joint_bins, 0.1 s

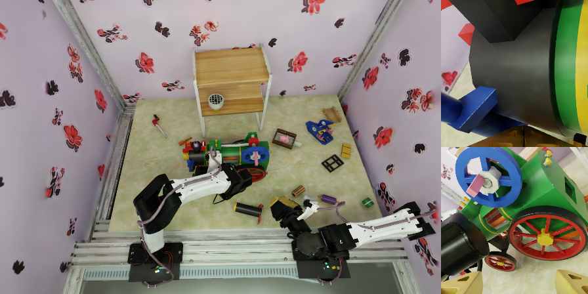R joints 101 23 13 -13 75 68, 134 -140 189, 90 42 -12, 22 -67 -71, 46. L joints -60 105 73 -73 -64 -73, 279 138 149, 70 58 -43, 34 -79 -51, 0. Camera -129 44 961, 53 1 -85, -1 -100 -2

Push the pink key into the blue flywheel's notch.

128 128 128 128 128 128 128 129 125 124 137 127 137 0
